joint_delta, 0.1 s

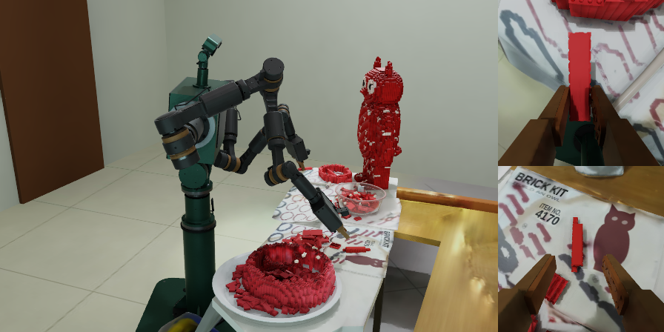R joints 26 116 54 114 142 52 -122, 537 -397 74, 64 6 -77, 11 -99 1, 36. L joints -100 -131 133 -120 60 126 -24, 420 236 56, 32 12 -94, 37 -93 0, 15. Base. Camera 340 -1841 816, -7 94 -34, 100 7 0

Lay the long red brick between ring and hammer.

R500500500500500500500499 L501503486506490487499494 B500500500
